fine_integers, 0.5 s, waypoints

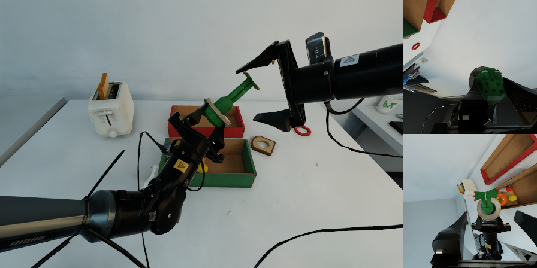R 312 -77 345, 55 67 -50, -25 -44 -86, 99. L 327 0 278, 87 -45 20, 20 70 69, 52. Camera 15 32 512, 73 -2 -68, -1 -100 2
31218,-7719,34460,-20371,6268,-4608,9898,32689,7,27764,8089,11148,2560,5190

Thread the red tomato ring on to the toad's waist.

38544,-17845,31339,-20288,9002,-5779,9974,32689,7,27764,8073,11160,2566,1160
